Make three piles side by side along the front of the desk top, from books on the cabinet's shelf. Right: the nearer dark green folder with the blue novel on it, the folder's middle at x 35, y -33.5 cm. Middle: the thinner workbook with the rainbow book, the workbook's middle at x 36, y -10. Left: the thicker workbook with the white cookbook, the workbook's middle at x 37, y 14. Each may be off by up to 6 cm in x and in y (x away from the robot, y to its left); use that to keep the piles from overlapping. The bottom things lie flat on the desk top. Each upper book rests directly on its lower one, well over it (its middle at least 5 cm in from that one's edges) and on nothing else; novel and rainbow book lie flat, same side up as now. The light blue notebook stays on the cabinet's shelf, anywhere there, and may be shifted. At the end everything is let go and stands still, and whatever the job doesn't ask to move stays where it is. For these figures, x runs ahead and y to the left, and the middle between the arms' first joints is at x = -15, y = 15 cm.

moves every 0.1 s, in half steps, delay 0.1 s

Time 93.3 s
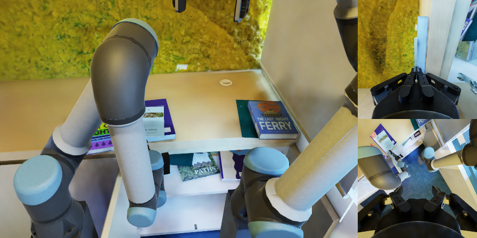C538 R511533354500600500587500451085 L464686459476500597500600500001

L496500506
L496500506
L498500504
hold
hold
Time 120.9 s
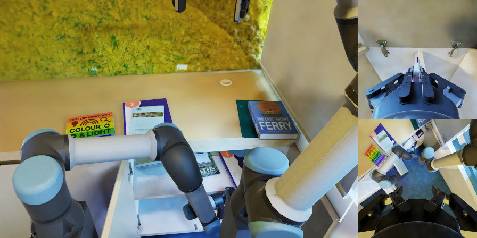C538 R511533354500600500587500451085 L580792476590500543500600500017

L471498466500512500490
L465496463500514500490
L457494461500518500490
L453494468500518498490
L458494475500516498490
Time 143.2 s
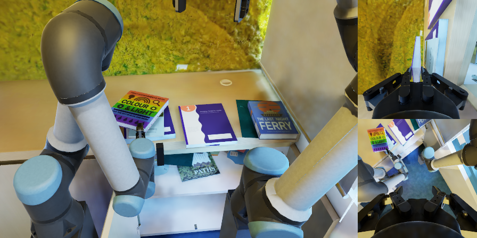C538 R511533354500600500587500451085 L465672460490498599499600501024

L579500504498544498490
L578502500500544498490
L578500496500544496490
L576502492502544496490
L573502488502544498490
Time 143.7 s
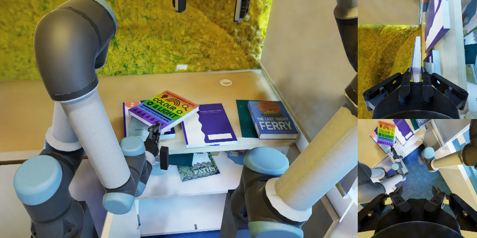C538 R511533354500600500587500451085 L483672460525500597499600500024

L569504485504544498490
L569506481502544498490
L566508477502544496490
L566508473502544496490
L564506469504542496490
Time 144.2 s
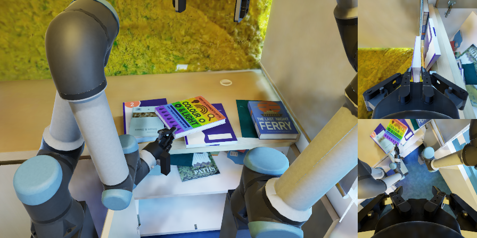C538 R511533354500600500587500451085 L498674455557498582500600502024

L562506469504542496490
L554504472502536496490
L546502474502530494490
L535500481502520494490
L527502488502516494490
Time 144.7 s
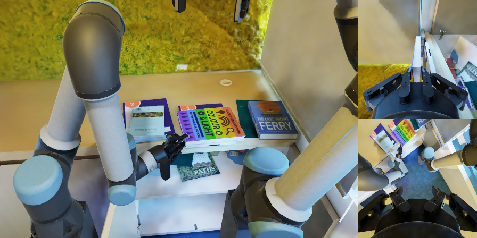C538 R511533354500600500587500451085 L510677448578497562501600503024

L516508497500508496490
L510516503498504498490
L506520506496500500490
L506520506
L506510504
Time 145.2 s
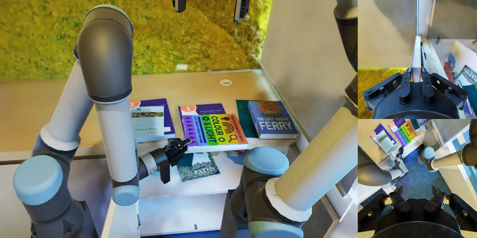C538 R511533354500600500587500451085 L511683447582500558500600501024

L508498503
L508490503500498496529
L506490502500498498529
L506490502500500496529
L506490502502500496521
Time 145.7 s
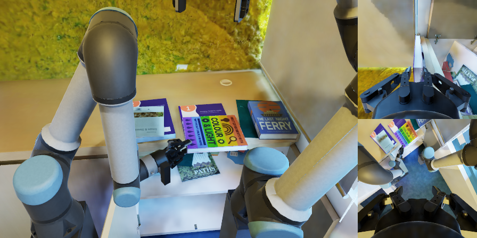C538 R511533354500600500587500451085 L512684447581500558500600500038

L504494502500500498509
hold
hold
hold
hold
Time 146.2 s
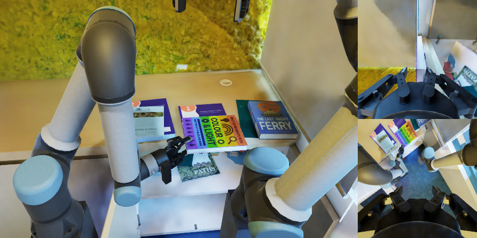C538 R511533354500600500587500451085 L512683448581499558501600500054

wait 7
L501502488
L500502476500498500500
L500504470500496500500
L498504470
L500506468500496500500
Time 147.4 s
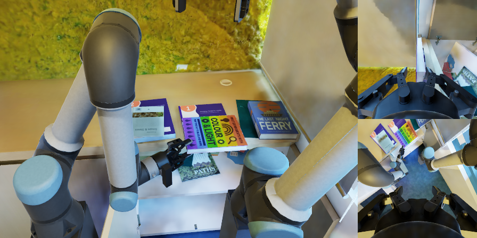C538 R511533354500600500587500451085 L513683444581499559501600500054

L499506466500496502500
L497508466500494502500
L496506472
L498506470500496500500
L500506470500496502500
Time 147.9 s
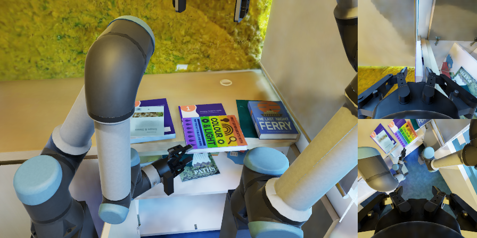C538 R511533354500600500587500451085 L513684437578499562501600500054

L501506466
L500506474500496502500
L509506485500496500460
L520508494500494500460
L528508498500492500460
